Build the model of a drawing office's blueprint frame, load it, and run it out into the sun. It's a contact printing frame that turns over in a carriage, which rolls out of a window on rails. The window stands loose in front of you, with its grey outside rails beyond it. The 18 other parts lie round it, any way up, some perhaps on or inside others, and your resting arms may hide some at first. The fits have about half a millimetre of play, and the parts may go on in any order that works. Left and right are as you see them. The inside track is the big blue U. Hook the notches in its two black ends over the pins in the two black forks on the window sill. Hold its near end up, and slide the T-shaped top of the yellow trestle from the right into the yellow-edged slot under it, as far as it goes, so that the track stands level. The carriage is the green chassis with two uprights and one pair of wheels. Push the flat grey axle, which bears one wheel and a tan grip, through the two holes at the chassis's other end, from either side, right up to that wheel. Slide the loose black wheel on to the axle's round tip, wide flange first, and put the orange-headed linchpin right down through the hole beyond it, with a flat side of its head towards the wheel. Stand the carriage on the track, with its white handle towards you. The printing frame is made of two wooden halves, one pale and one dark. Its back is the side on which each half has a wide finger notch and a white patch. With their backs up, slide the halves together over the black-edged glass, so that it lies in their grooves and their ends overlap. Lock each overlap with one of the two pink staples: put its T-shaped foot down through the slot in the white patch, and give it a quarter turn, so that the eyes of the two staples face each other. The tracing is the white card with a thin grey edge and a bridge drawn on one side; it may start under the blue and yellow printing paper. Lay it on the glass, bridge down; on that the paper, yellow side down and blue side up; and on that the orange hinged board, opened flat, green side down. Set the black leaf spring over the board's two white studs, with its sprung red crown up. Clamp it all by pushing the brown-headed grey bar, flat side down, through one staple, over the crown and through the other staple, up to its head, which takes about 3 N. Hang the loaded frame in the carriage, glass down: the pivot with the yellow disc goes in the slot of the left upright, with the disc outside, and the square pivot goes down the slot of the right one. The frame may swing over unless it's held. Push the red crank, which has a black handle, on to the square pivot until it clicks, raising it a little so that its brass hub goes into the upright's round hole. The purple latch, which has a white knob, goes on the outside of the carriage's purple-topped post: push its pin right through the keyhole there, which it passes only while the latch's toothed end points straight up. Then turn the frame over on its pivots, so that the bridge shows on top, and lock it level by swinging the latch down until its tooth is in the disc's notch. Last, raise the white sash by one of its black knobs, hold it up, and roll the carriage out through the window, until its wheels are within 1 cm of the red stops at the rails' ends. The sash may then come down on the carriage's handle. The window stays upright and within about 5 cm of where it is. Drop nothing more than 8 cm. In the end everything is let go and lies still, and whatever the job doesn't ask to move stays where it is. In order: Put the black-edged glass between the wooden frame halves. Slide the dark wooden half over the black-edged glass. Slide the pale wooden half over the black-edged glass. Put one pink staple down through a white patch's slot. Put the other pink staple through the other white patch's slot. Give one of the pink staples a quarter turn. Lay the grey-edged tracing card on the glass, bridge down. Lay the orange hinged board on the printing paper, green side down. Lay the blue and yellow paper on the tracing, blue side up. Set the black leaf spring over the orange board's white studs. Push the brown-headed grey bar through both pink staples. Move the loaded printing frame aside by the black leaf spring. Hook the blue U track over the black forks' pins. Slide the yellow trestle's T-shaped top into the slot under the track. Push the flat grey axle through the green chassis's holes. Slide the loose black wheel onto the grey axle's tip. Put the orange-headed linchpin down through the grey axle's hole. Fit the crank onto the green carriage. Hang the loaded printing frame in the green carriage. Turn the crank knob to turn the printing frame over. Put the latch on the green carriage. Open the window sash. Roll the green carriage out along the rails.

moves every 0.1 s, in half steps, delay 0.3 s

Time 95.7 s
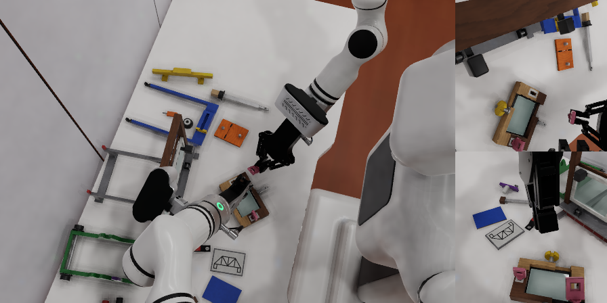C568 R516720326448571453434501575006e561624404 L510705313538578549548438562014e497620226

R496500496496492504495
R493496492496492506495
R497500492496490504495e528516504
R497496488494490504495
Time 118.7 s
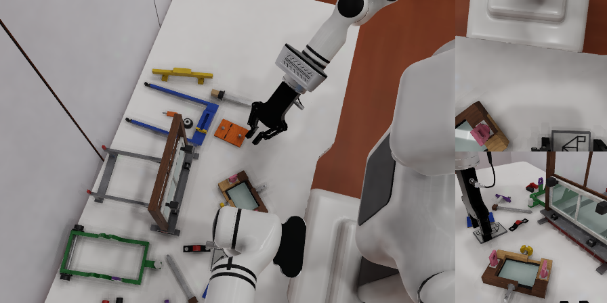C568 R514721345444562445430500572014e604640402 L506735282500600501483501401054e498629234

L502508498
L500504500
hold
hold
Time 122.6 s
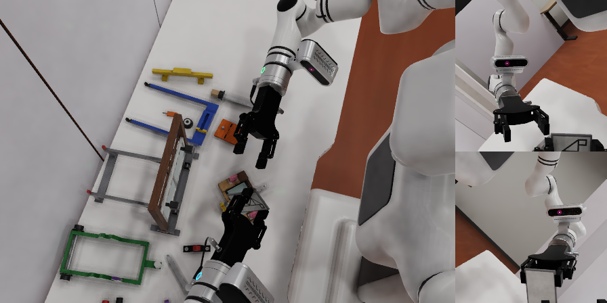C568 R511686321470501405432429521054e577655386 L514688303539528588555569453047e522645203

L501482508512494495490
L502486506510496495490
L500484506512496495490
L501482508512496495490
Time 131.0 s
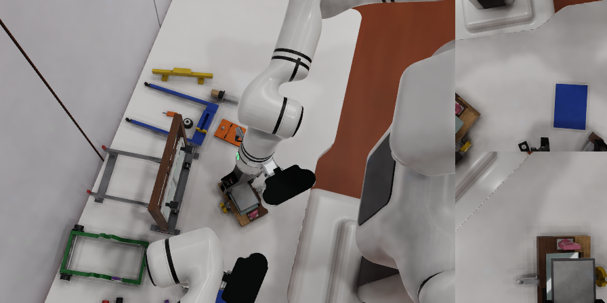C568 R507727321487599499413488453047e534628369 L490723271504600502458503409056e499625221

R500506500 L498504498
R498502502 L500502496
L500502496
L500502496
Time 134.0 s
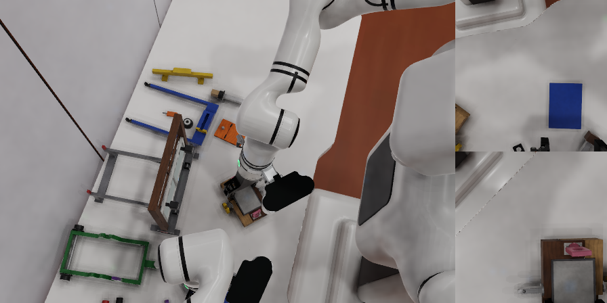C568 R508733321490600501412492453047e535630365 L490724270500600500455500410056e500625221

R502504494497500488490
R502502492498500494490
R504500494
R504500494
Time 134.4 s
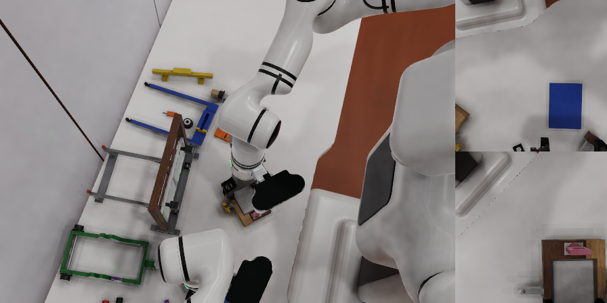C568 R508735321500600499412499452047e534630363 L490724270500600500455500410056e500625221

R504500496
R504500496
R504500496
R502500496
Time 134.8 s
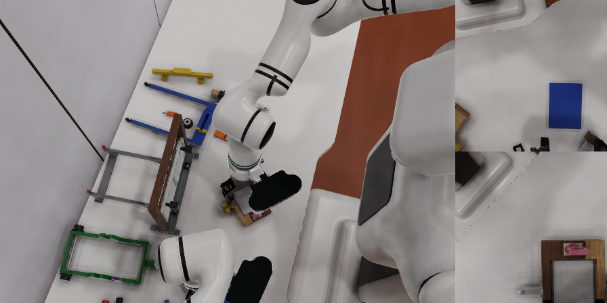C568 R509735320500600499412500453047e534630362 L490724270500600500455500410056e500625221

R502500496
R502498498
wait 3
R500504500
R500508498
R502506498
R502502498
hold
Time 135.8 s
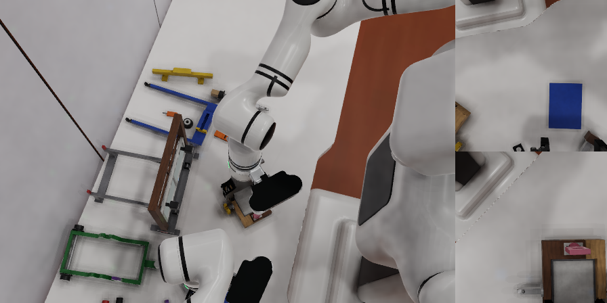C568 R509735320500600499412500453047e534630362 L490724270500600500455500410056e500625221

hold
R500500500500500500514
R500500500500500500506 L498500500
R500478502
R496456502
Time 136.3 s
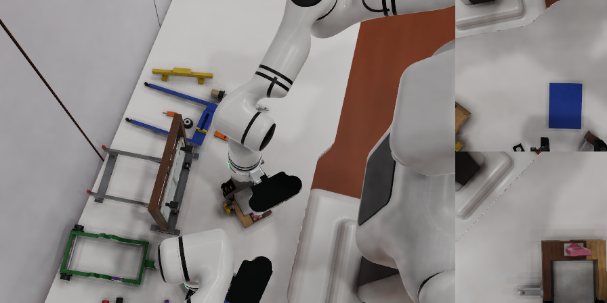C568 R509735320500600499412500453048e534630362 L490724270500600500455500410056e500625221

R484460531500488500500
R476474561502476500500
R483488549502486500500
R485492545500486500500
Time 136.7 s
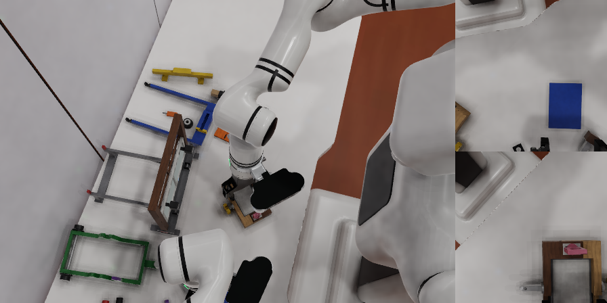C568 R508729322501600499414500448053e533627365 L490724270500600500455500411056e500625221

R483492555500476500500
R479494555500484502500
R479494553500484502500
R478492561500476500500e504478530
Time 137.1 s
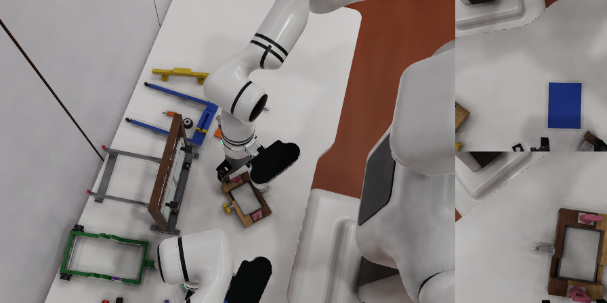C568 R505727333501600500424501435053e534624371 L490724270500600500455500410056e500625221

R481492555500484500500e503478522
R479492553500484502500
R479492551500480500500
R481494555502484500500
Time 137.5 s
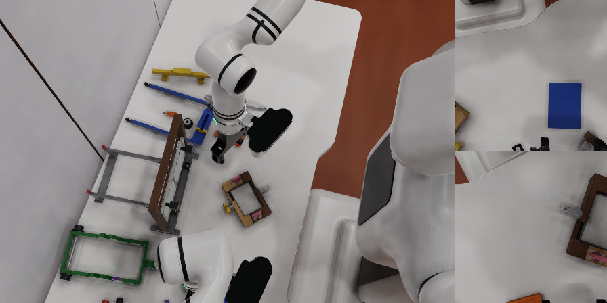C568 R501726344501600500434500425053e535621377 L490724270500600500455500410056e500625221

R490496527500492500500
R493496524500494500500
R493496524500490500500
R492496530500492500500
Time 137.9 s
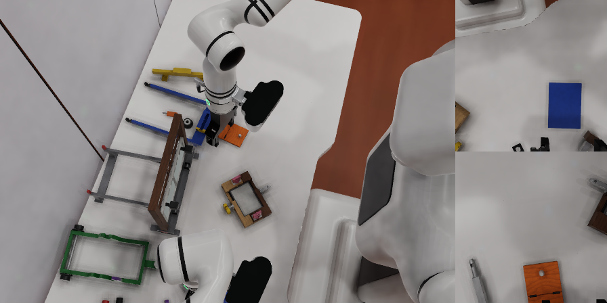C568 R498725353500600501444501417053e536620380 L490724270500600500455500410056e500625221

R493498522500494500500
R493498520
R495498514500496500500
R497498516500496500500
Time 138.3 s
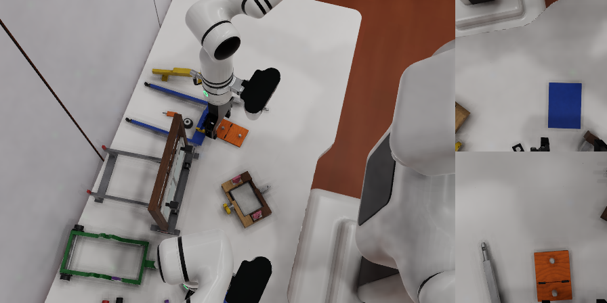C568 R496724357500600500450500413053e537619382 L490724270500600500455500410056e500625221

R497498516500496500500
R495498516500496500500
R495498510
R500498504
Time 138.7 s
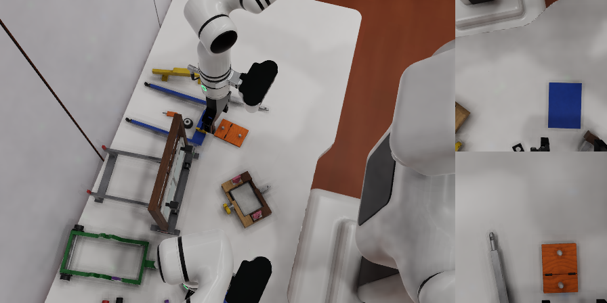C568 R495724360500600501454500411053e538619382 L490724270500600500455500410056e500625221

hold
hold
hold
hold
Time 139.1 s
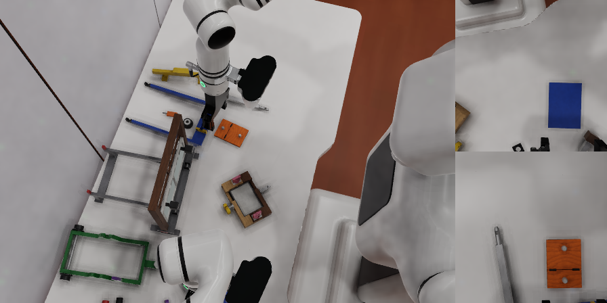C568 R495724361500600500455500411053e538619383 L490724270500600500455500410056e500626221

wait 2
R508520495500500500504 L510518495
R517536491 L519534491
R521540489 L525540488
R512524493 L514524495
R506520494 L510520497
R504522494 L508522497
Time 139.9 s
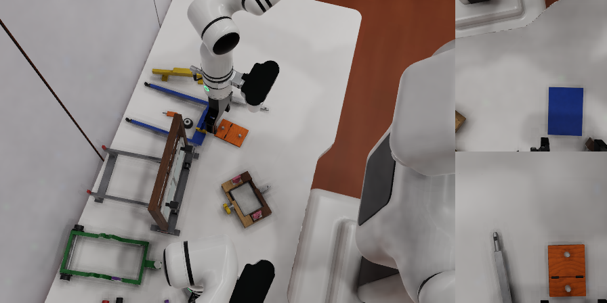C568 R497729360500600501454500411056e538621383 L492729269500600500456500410056e501628220

R506522496 L510522495
R504516498 L506516496
R502516498 L504516496
R500516498 L502516496
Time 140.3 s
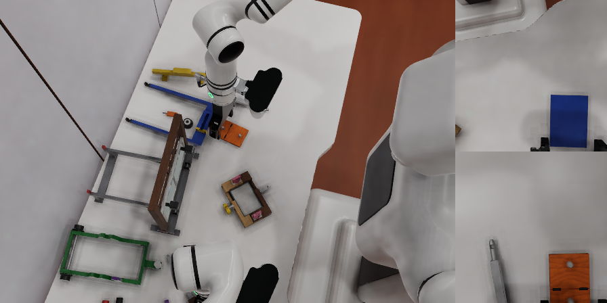C568 R499733359500600500454500411056e539624382 L493733269500600501455500411056e502630220

R500516498 L504516498
R500516500 L504516498
R502514500 L504514498
R500508500 L502508496
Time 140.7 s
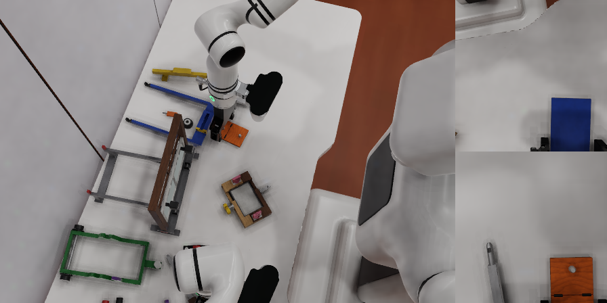C568 R499735359500600500454500411056e539626381 L493735269500600501456500410056e502632220

L502504498
L502502496
L502502498
L502502498
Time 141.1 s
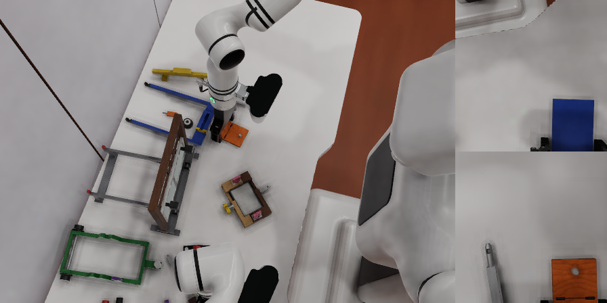C568 R499737359500600500454501411056e539627381 L494737269500600501456501410056e503633220

L502502496
L502502496
L502502498
L502502498
L502502496
L502502496
L502502496
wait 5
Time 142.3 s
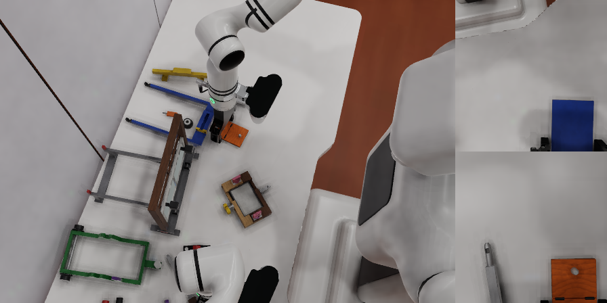C568 R499737359500600500454500411056e539627380 L494737269500600500456500410056e503633220

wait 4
R500500500500500500460 L500500500500500500460
R500500500500500500460 L500500500500500500460
R502500500500500500460 L502500502500500500460
R502500500500500500460 L502500502500500500460
R500500498498500500460 L500500502500500500460
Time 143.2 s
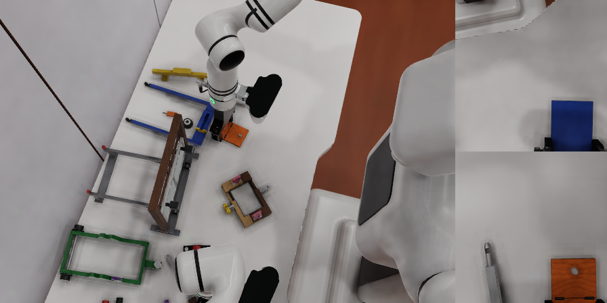C568 R499737359500600500454500411047e539627380 L494737268500600500455500410047e503633220

hold
hold
hold
hold
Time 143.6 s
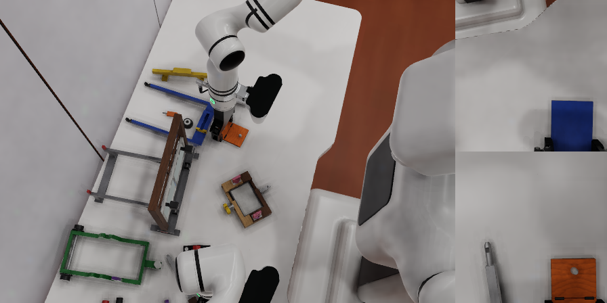C568 R499737359500600500455500411047e539627380 L494737268500600500456500410047e503633220

L502476504500502500490
L503454508500504500490
L507444541504516500490
L514448565504528500490
L519462577506528500490
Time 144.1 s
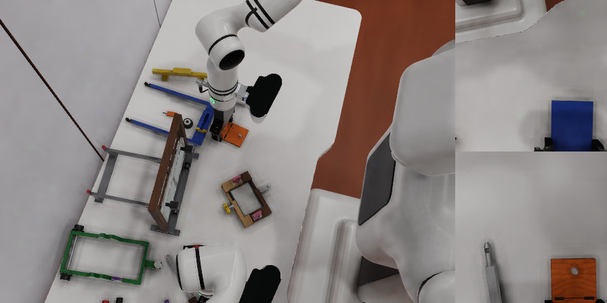C568 R499737359500600500455500411047e539627381 L495733269500600500454500411047e501631222

L521474575506524500490
L522480569504522500490
L522486571504520500490
L522490571504520500490e500514558
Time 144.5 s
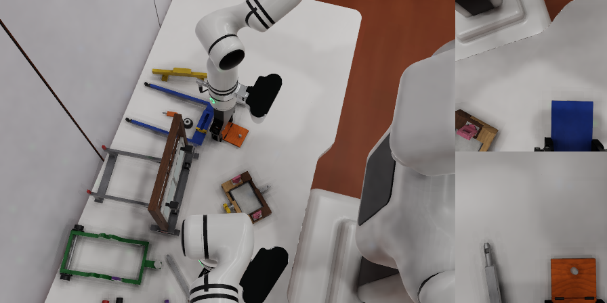C568 R499737359500600500455500411047e539627381 L498725283501600503439503421047e499628229

L523490574504520500490e504516560
L524496572502520500490
L523498574504522498490
L523498574504522498490
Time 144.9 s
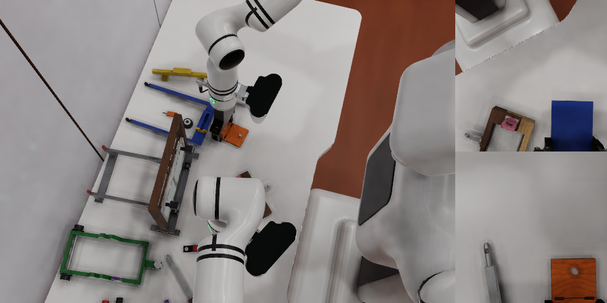C568 R499737359500600500455500411047e539627381 L502723297501600506429505430047e498629240

L524502570504522498490
L522504562504520498490
L519504549504516498490
L514504539504514498490
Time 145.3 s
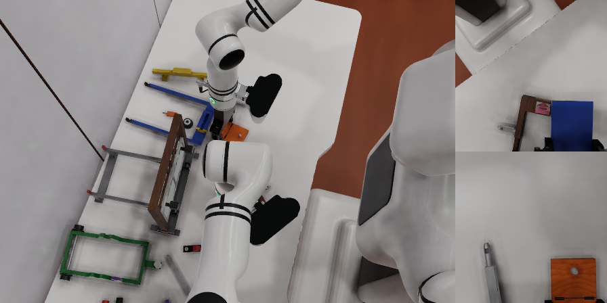C568 R499737359500600500455500411047e539627381 L506723311502600507418506443047e500631252

L510502527502510498490
L507508516
L505514512
L501516508500502500490
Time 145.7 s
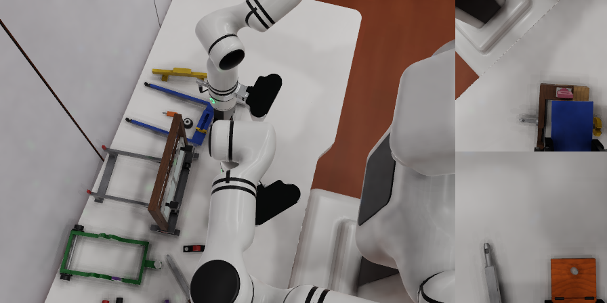C568 R499737359500600500455500411047e539627381 L508724318504600509413508451047e502631259

L500514506500504500490
L502512506
L502512504502502500490
L502512504
